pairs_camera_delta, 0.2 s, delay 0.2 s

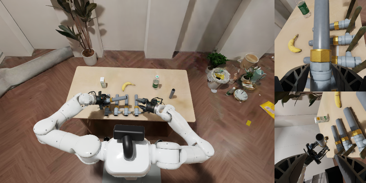R 3 93 1185, -84 -25 49, 18 72 67, 53. L -239 76 1291, 62 8 78, 14 97 -21, 40. Camera 1273, 2 -54 -84

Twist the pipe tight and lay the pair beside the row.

R: position x=+31 y=-9 z=+13 rotation rx=+15.1 ry=+8.3 rz=-1.7 grip=-1 | L: position x=-24 y=+17 z=+10 rotation rx=-6.6 ry=-8.2 rz=-13.2 grip=-18
